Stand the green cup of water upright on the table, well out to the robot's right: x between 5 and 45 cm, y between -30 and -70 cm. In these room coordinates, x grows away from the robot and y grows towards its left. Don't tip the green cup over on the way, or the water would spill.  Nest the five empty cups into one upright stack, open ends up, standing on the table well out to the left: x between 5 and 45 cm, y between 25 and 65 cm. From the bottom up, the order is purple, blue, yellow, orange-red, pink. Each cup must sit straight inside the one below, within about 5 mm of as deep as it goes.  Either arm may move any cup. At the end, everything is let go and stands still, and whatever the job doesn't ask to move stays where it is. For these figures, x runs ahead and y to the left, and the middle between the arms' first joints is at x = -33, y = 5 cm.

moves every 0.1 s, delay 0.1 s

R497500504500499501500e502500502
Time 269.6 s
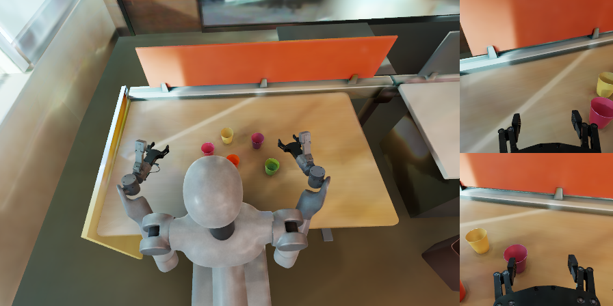C559 R563746418470527591595499532071e559774297 L408749411526526593596498474071e419776291

R488499514500497503500e508499509
R477499526499495505500e515496518
R467502535497494506500e521494526
R461510539493493506500e526490531
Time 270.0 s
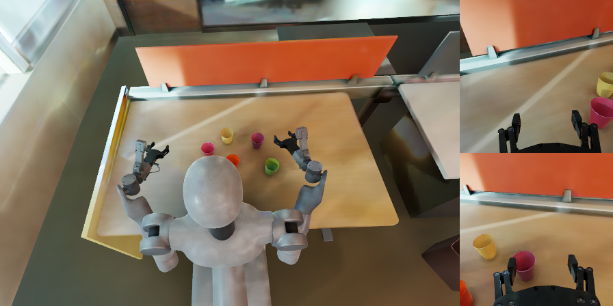C559 R556746425464526590593505536071e563773302 L408749411526526593596498474071e419776291

R460521539489494504500e529486534
R466532536486496500500e531482534
R475543530483497496500e530478533
R489550523482500493500e529476530
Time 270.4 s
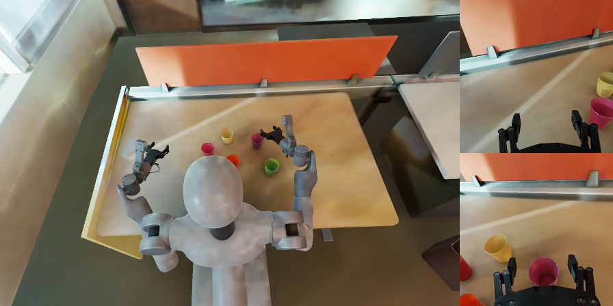C559 R541757440457539581590517540071e574767314 L408749411526526593596498474071e419776291

R503550515482502492500e526476524
R513546508484503491500e521479519
R518535505488504491500e516483514
R513521502493503494500e510489508
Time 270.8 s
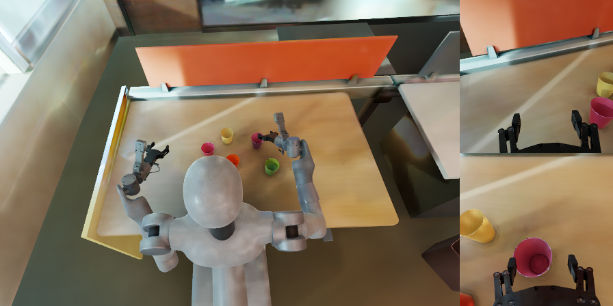C559 R542776445464562570593516533071e583759324 L408749411526526593596498474071e419776291

R506508501497501497500e504495503
R501501501
hold
hold
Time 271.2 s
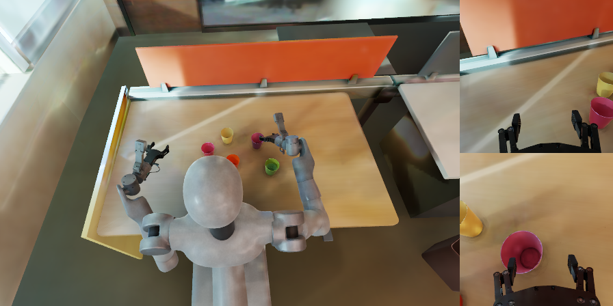C559 R545780445468566568594514531071e585756326 L408749411526526593596498474071e419776291

hold
hold
R500507502500500500460
R499514505501500500460
R495521510500500501466
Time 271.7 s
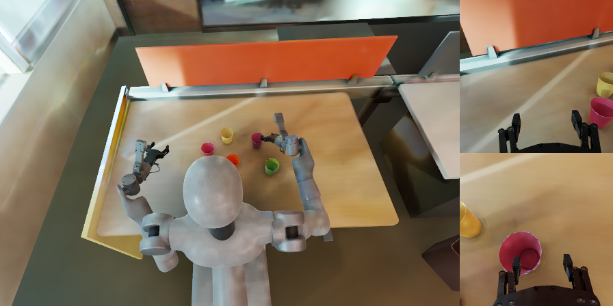C559 R545781446468566568594513531050e585756326 L408749411526526593596498474071e419776291

R493525513499500501484
R492519514500500500494e499495511
R493513513e500494511
R498507508
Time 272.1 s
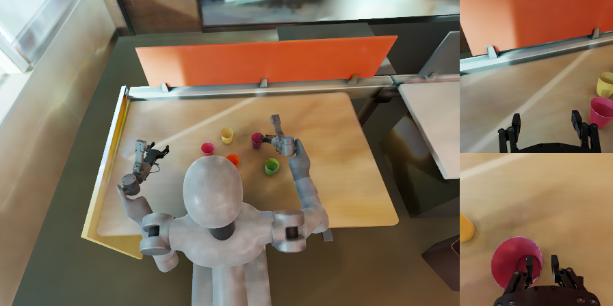C559 R542789451468566568594515531025e584756329 L408749411526526593596498474071e419776291

R498504505
R497501503500500501475
R498500502500500501475
R499499501500500500486
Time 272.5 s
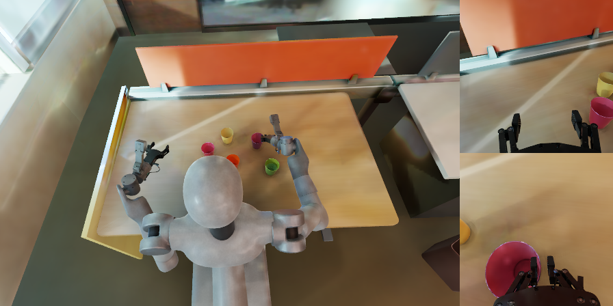C559 R542792453469566568594514530008e583755331 L408749411526526593596498474071e419776291

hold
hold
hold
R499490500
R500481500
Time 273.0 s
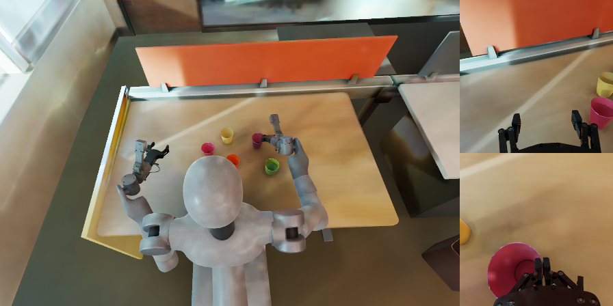C559 R541791453469567568594514530003e583755331 L408749411526526593596498474071e419776291

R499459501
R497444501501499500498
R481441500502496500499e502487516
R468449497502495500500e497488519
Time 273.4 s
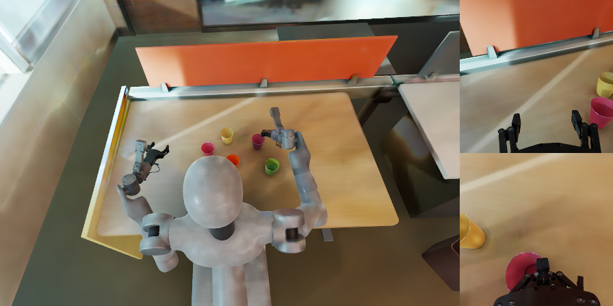C559 R539775452467567567594514532000e583753334 L408749411526526593596498474071e419776291

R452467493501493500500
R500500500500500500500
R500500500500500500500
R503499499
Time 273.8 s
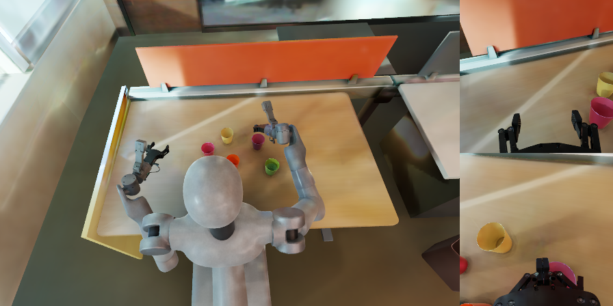C559 R528765451462565566592515537000e581751339 L408749411526526593596498474071e419776291

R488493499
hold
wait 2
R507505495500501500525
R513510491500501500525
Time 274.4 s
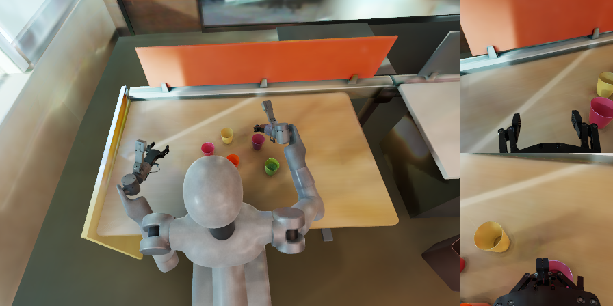C559 R529765451464566566592514536003e581752338 L408749411526526593596498474071e419776291

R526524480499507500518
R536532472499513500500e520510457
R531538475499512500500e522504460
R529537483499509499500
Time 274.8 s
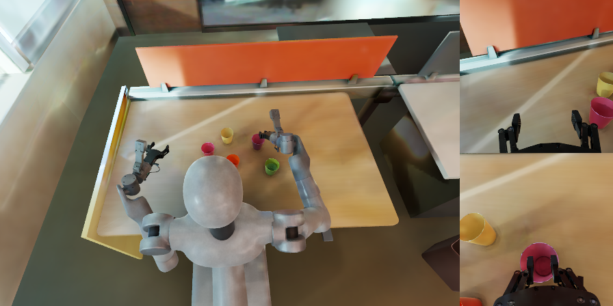C559 R540773444472565570596514525023e586755328 L408749411526526593596498474071e419776291

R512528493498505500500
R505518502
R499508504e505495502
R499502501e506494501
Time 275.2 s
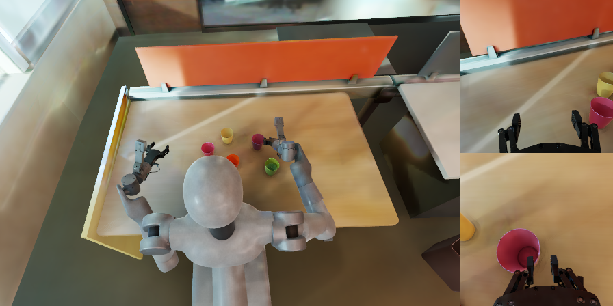C559 R545783442477566571597514518023e589755322 L408749411526526593596498474071e419776291

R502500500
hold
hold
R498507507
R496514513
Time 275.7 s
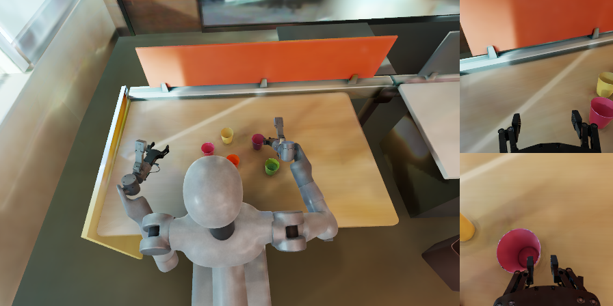C559 R545784443477566571597514518023e590754323 L408749411526526593596498474071e419776291

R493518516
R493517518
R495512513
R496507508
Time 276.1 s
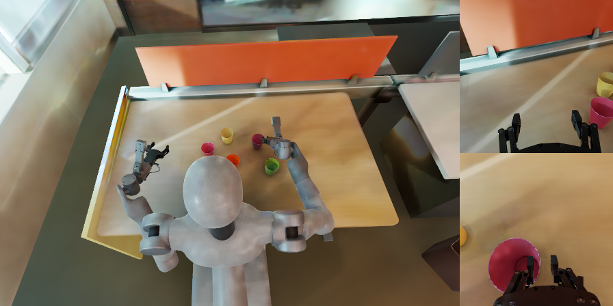C559 R543790449477567571597514518023e587754327 L408749411526526593596498474071e419776291

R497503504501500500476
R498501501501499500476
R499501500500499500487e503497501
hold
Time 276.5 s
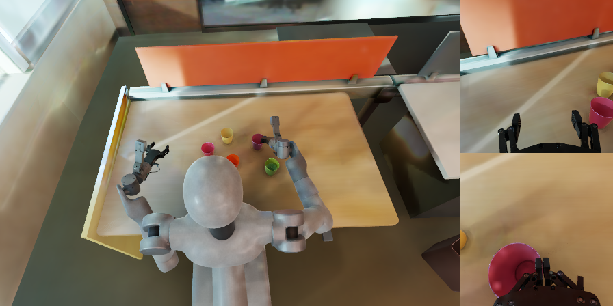C559 R542791451477566572597514519002e586754328 L408749411526526593596498474071e419776291

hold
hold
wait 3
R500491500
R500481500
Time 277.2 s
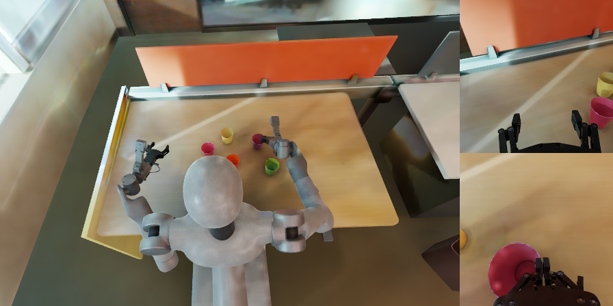C559 R543791450477566571597513519002e587753329 L408749411526526593596498474071e419776291

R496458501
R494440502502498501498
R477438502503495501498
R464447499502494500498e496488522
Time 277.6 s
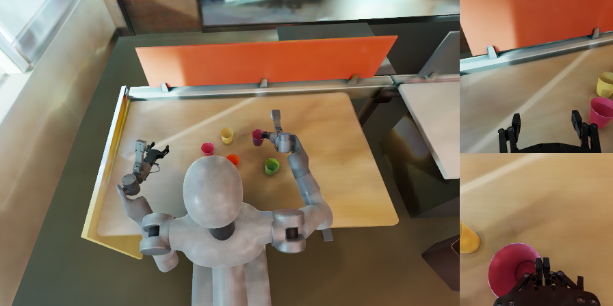C559 R542778450477567570597514519002e587752331 L408749411526526593596498474071e419776291

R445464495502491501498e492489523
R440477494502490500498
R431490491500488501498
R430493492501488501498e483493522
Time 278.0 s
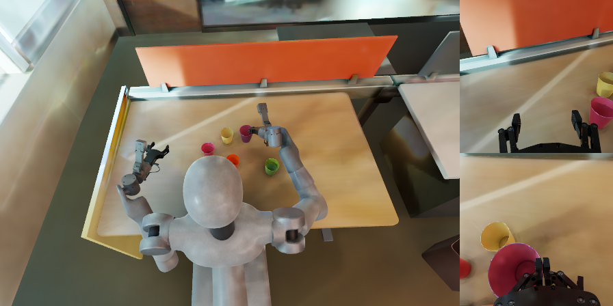C559 R520764447468567567594514532002e581749340 L408749411526526593596498474071e419776291

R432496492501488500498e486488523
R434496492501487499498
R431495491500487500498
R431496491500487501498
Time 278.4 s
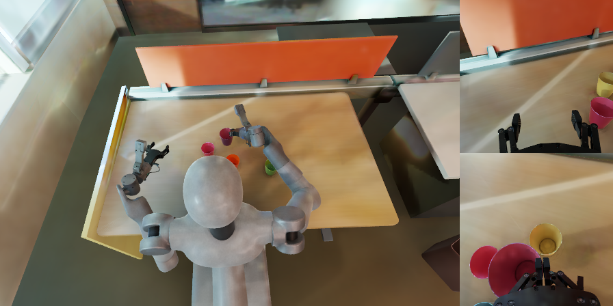C559 R493764443457567561587513547002e573747349 L408749411526526593596498474071e419776291

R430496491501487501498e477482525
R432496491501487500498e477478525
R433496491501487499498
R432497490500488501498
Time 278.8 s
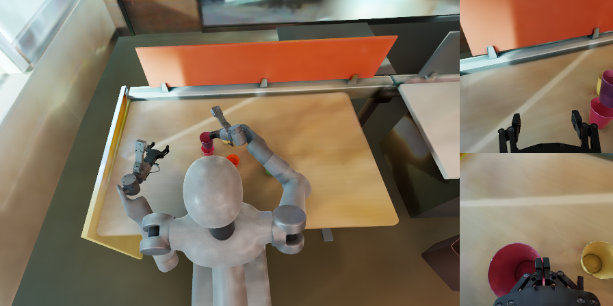C559 R465764439446567552577514562002e561742358 L408749411526526593596498474071e419776291

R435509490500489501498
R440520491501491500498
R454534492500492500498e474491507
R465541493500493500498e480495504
